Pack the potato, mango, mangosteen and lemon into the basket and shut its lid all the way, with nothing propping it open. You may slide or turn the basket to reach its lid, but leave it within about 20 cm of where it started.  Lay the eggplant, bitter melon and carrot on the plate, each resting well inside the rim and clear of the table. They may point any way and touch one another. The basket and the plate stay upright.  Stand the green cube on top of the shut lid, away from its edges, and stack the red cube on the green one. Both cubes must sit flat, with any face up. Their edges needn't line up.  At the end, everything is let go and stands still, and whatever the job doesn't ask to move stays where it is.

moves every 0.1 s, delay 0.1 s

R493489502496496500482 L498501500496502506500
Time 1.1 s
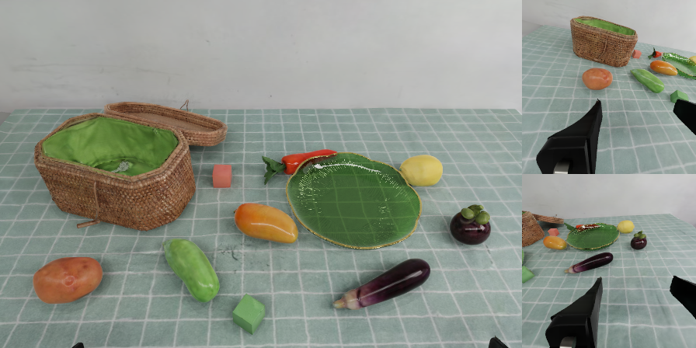C542 R578600291492541591600506506100 L440601290512545589598483496099

R486479505492492500482 L497501501493504513500
R480469510490490500491 L496501502490507518500
R477464515490488499500 L496500504489509521500
R475467519490489498500 L496500506488510521500
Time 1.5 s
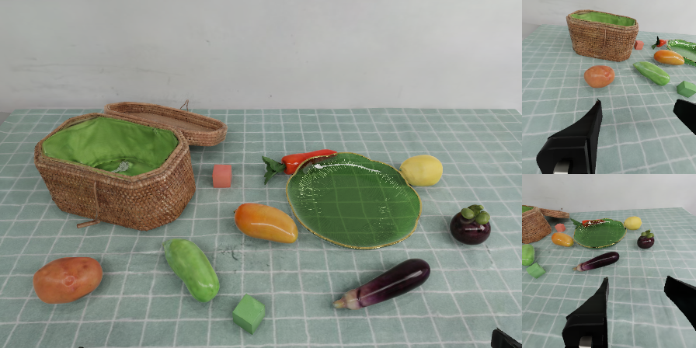C542 R574595292485550585599508513083 L439602290510553585600495492099

R473470522490489498500 L495500508487511521500
R472475525491490498500 L496500510487513520500
R473477527491492497500 L496500512487514519500
R473480527492493497500 L496500513487516517500
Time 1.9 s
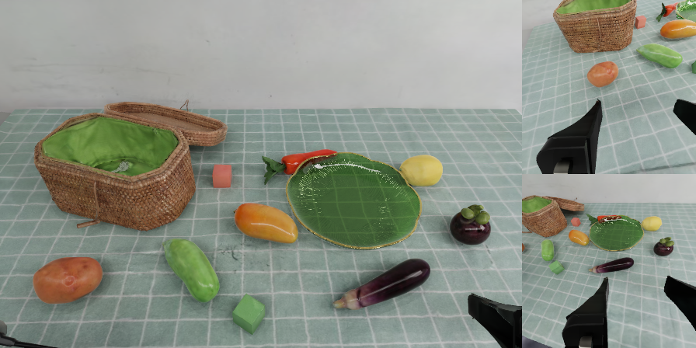C542 R565586299475561575596510525083 L438602293505566575597516479099

R471482528492493497500 L496501515486516515500
R470485528493493497500 L498501517486517513500
R468487527493492496500 L498501518486517512500
R467489526494493496500 L495501519486518512500
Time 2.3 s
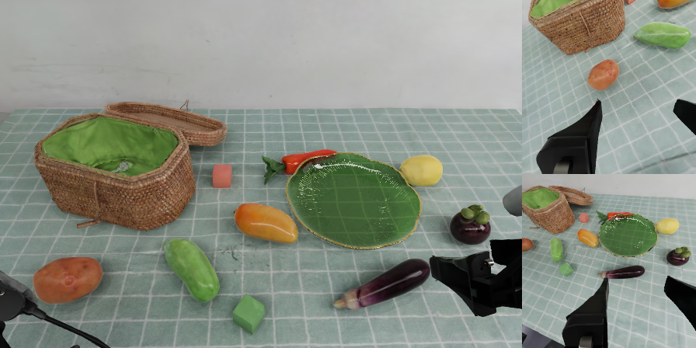C542 R556581307471569566594510531083 L436603297504577563587529459099

R467491526494493496500 L495501520486518511500
R466493525494494496500 L495501521486520509500
R465494525494494496500 L494502521485520508500
R464496523494494496500 L493502521485521507500
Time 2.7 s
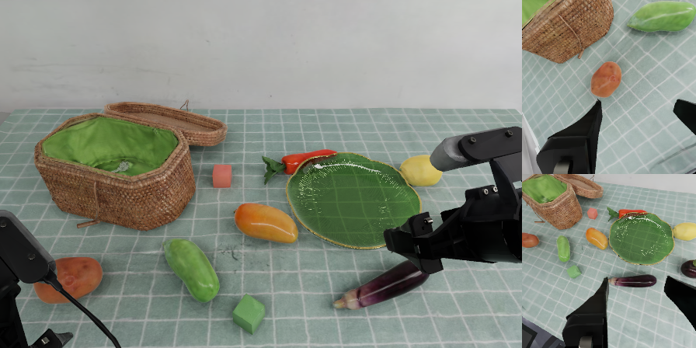C542 R546580315469576558592509537083 L434603303504586551574532441099

R464497523495494496500 L493502521485521505500
R463499521495494496500 L492502521486521504500
R463501520496494495500 L492501522486522502500
R462502518496494495500 L492501521487522501500
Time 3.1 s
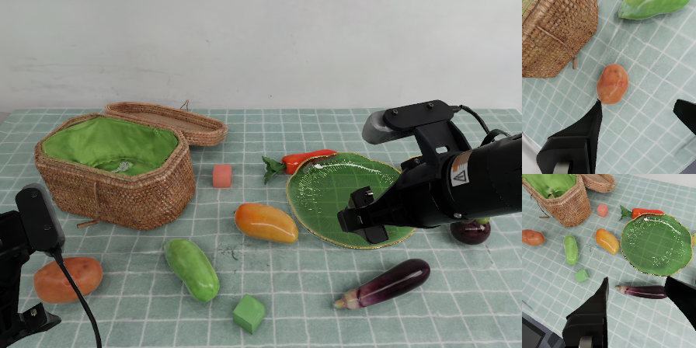C542 R533580322469582548590508543083 L431604312507594533553524419099

R462503517496495495500 L491501521487523499500
R462505515496495495500 L492502518488522498500
R462506514496495496500 L492503516488521497500
R461508512496495496500 L497503508492514497500
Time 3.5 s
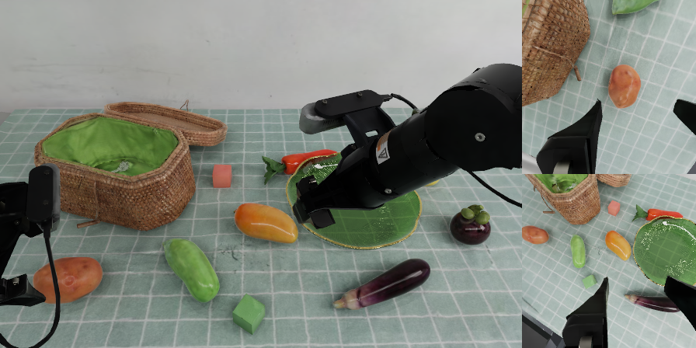C542 R520582327471586541587507548083 L427604320512597519531514406099

R461509510496495495500 L500502503495507497500
R461510508496495495500 L502501499497502497500
R462511506497495495500 L502501499498501498500
R462513505497495495500 L503501499
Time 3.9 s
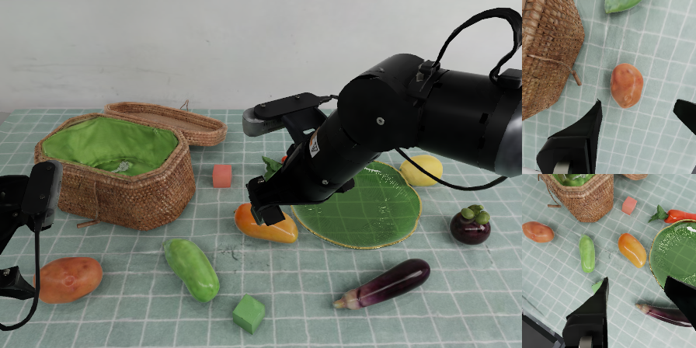C542 R509586330472590535585506553083 L425604321515598513523509403099

R462514503497496495500 L503501500
R463515501497496494500 L502501500
R464516499498496494500
R466518497498495494500
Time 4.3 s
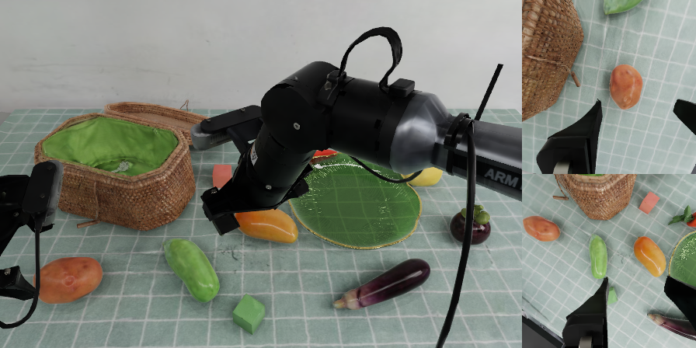C542 R495592331476593528582504557083 L426604321516598512523508403099

R467518496498496495500
R478512498499497496500
R482510497499498497500
R483509498500498497500
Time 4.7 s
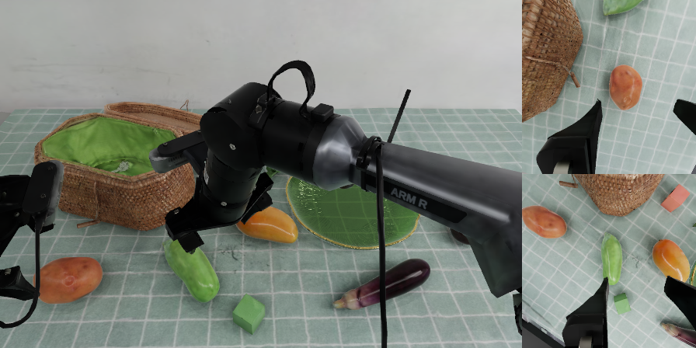C542 R485599329480595523579502561083 L426604321516598511523508403099

R483509498500498497500
R486507498500498497500
R489505498
R491504498
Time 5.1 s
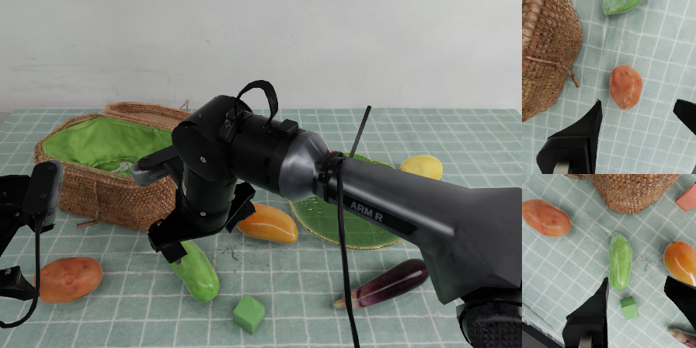C542 R480603327483596521578500563083 L426604321516598511523508403099

R492503499501499499500
R492502499
R492502500501499498500
R492502499
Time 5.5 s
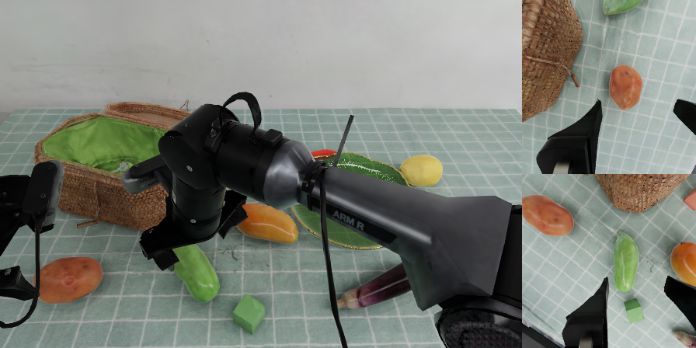C542 R477605326484597520577500564083 L426604321516598511523508403099

R493502499
R496500500
R498498502
R499497503
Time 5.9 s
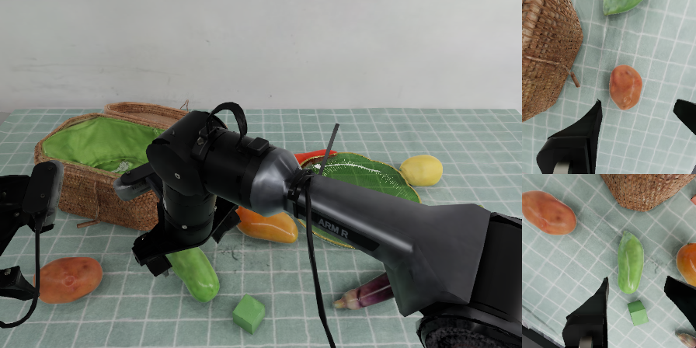C542 R476606326485597519577499564083 L426604321516598511523508403099

R499497503
R499497503
R500497503
R500497502
R500498501
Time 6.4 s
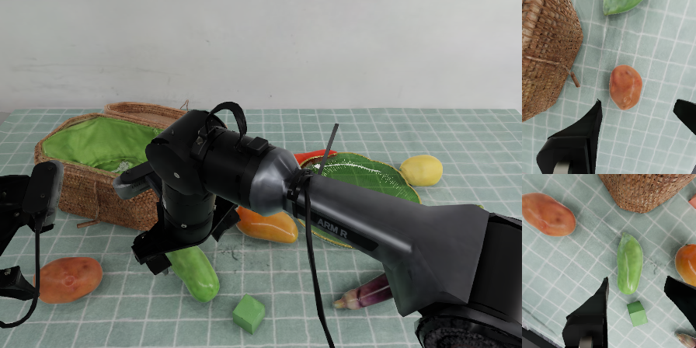C542 R476606326485597520577499564083 L426604321516598511523508403099

hold
hold
hold
R498508502500499500500 L503511503501494495500
R497517505500498500500 L506523507503489490500
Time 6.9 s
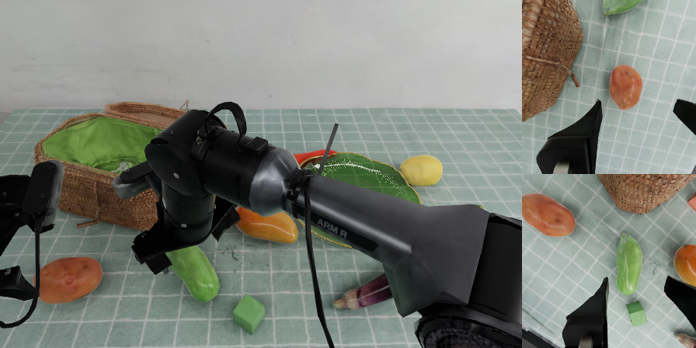C542 R476606326485597521577498564083 L426605321517598511523507403099

R496527508 L508535508503490491500
R496533510500498499500 L508541508502494495500
R497536509 L506537506501497499500
R498536508 L504532505
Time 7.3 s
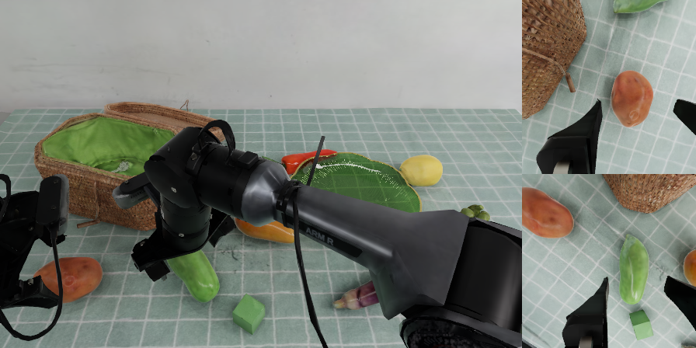C542 R474613327485597521576498565083 L428615323524596515533506406099

R499531508 L504520503
R500527508 L503510501
R501518507 L503504500501501500491
R502511506 L503503499501501500491
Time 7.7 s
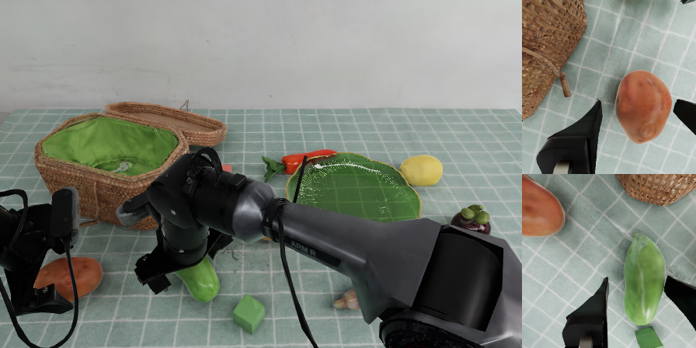C542 R472621328485597520576498565083 L428621324523596516534507406099

R503506505 L503503498500501500482
R503504505 L503503498500500500482
R503504505 L502502499500500500482
R503504504 L501501500500500500482
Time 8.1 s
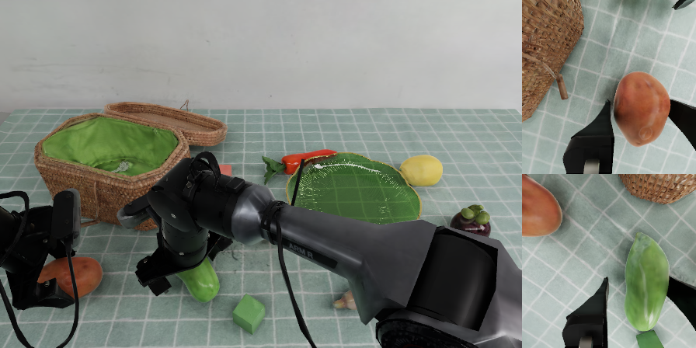C542 R472623328485597520576498565083 L429621324524596515533507406074

R503504503 L500500500500500500482
R502503502 L500500500500500500482
R501501501 L500500500500500500482
L500500500500500500491
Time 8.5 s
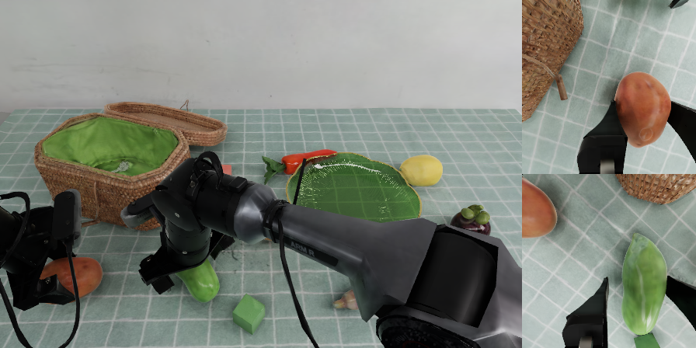C542 R473623330485597520576498565083 L429621324524596516533507406064

L500500500500500500491
R500500500500500500491 L500500500500500500491
R500500500500500500491
R500500500500500500482
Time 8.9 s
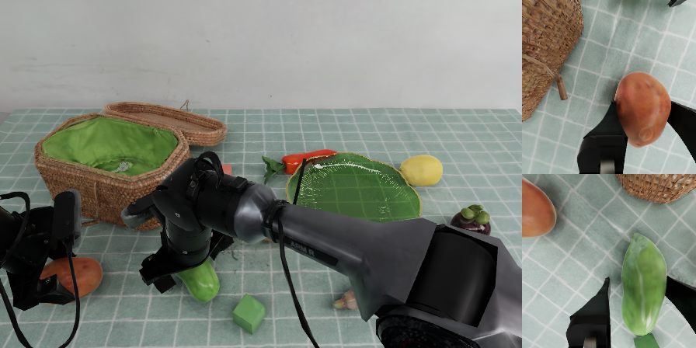C542 R473624330486597520575498566079 L429621324524596516533507406064

R500500500500500500482
R500500500500500501482
R500500500500500501482
R500500500500500500482
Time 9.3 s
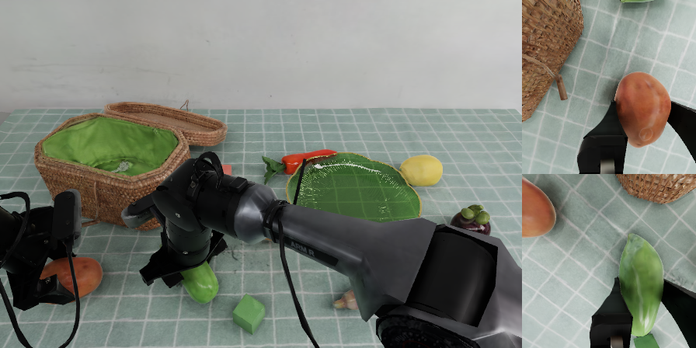C542 R473624330485597520575498566053 L429621324524596516533507406064

R500499499500500500482
R500499499500500500491
R500499500500500500491
R500499499500500500491 L500490500
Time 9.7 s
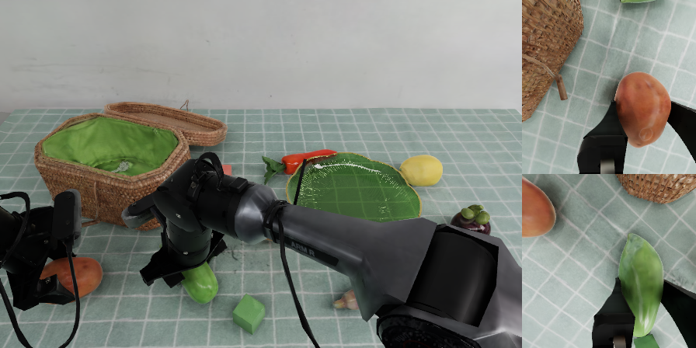C542 R473624330485597520575498566051 L429621324524596516533507406064

L500479499
R500488499500500501490 L500469500
R500477499500499502490 L500461500
R501467499499499503490 L499459500
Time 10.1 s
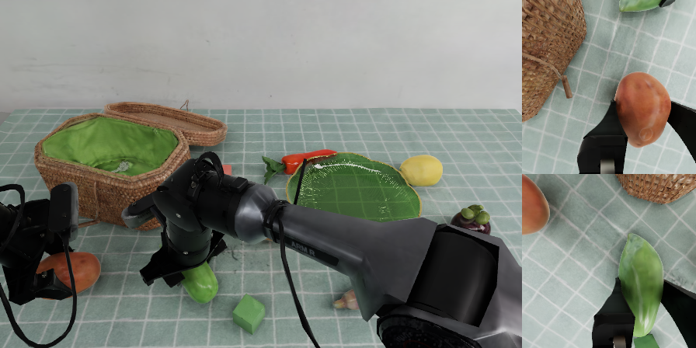C542 R473623330485597521575498566051 L429616324524596516534507406064

R500459499499499504490 L499458499
R499459500499500504490 L499462498
R498461499499499504490 L499465498
R499474498499499503490 L499476498
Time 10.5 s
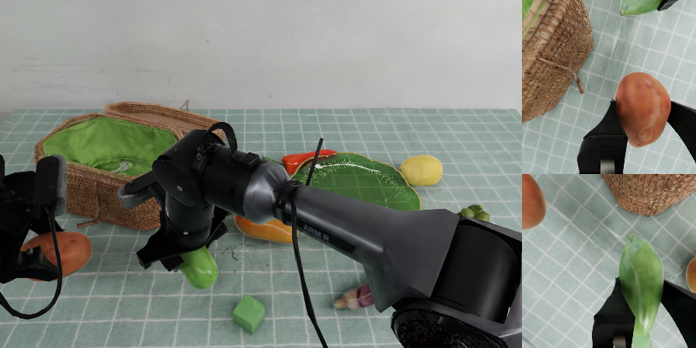C542 R474614330483596520575499567051 L430606324524596516533507406064

R499484498 L498485498
R499491499 L498491498
R499494499 L498492499
R499494499 L498493499
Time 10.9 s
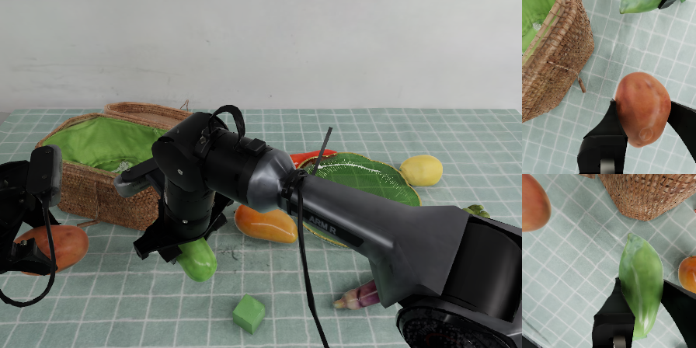C542 R473609330481596520574501567051 L430602324525596515533506406064

R499494499 L498492499
R499495499 L498494500
R499496500 L499496500
R499497500
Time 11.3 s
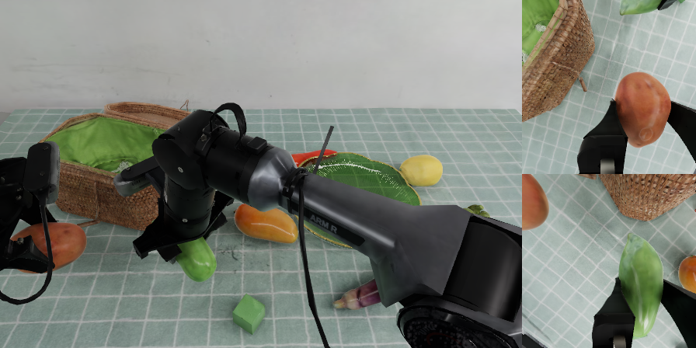C542 R473608330481596519574501567051 L429600324524596516533507406064

hold
hold
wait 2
R511495504499507500490 L499490507501496501490
R522489507499513501490 L498479513502491502490
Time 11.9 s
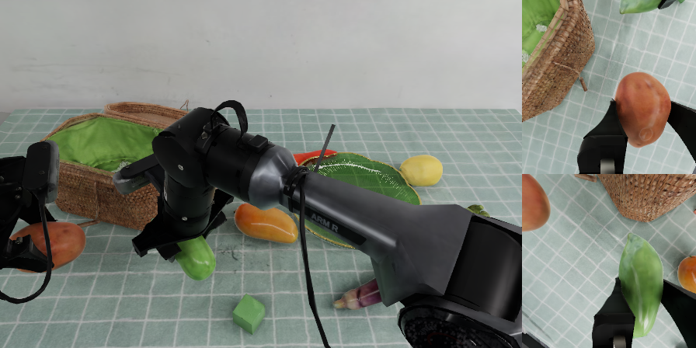C542 R473607330480596519574502567051 L429600324524596516534507406064

R533489511499518501490 L498471521503487503490
R538492513499521501490 L498469525504485503490
R537497515500523500490 L498473529504485503490
R535501515501524499490 L498478532503484503490
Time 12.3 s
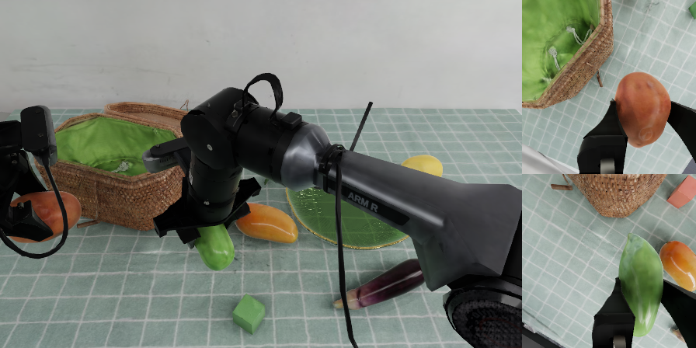C542 R483603332483596521585504553051 L428590331517596524546513412064

R534503514501525498490 L497486536502484503490
R535505514501525498490 L496491538502485503490
R537507514501526498490 L496495539502485503490
R539508515501526498490 L496496540502485503490
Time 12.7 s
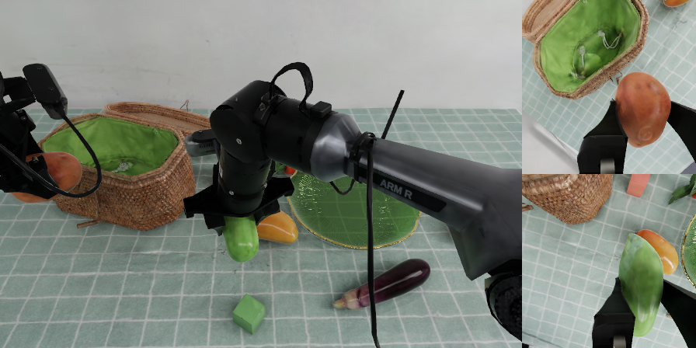C542 R494602336491597524596502528051 L427583343509595530559519422064

R540508516501526498490 L496496540503485503490
R540508516501525498490 L496495540503486502490
R541509515500525498490 L496495541505486502490
R541509515500525498490 L496495541506486502490
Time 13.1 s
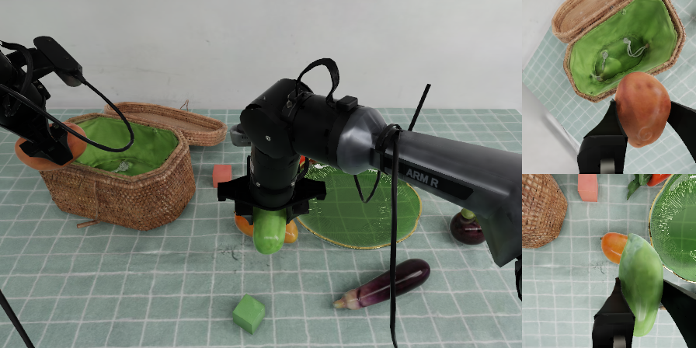C542 R506604340500597526600500500051 L426580356501594535571524434064

R541509514500526498490 L496496541507486502490
R542509513501526498490 L495495542508486502490
R543509512501526498490 L495498542509484503490
R543509511501525499490 L496501541510483503490
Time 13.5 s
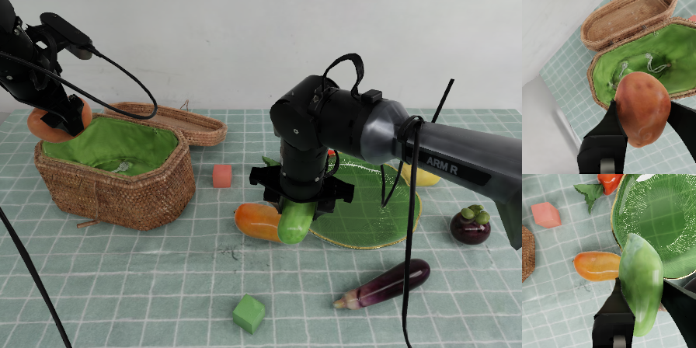C542 R516605345506596526597500476051 L425578368494591541579530446064

R542509511501525499490 L496515534505481504490
R542509512501525499490 L497525529500481504490
R541509512501525500490 L497536519497483503490
R542509512501525500490 L497543510495486503490
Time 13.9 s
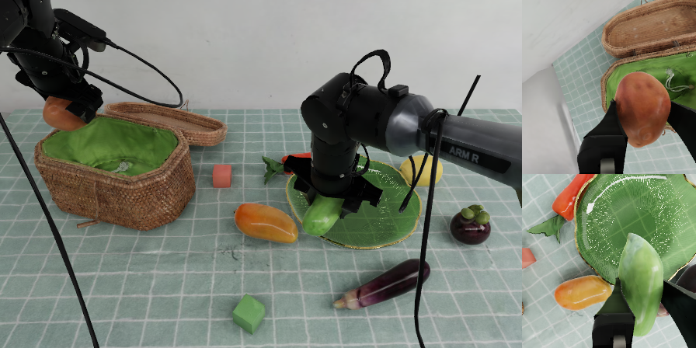C542 R531607349514596523585501447051 L423581379480588543587537467064

R541510511501525499490 L497545506497491502490
R539510510501525499490 L497546506498496501490
R535512508500525499490 L498546509
R530514507499523499490 L498544511
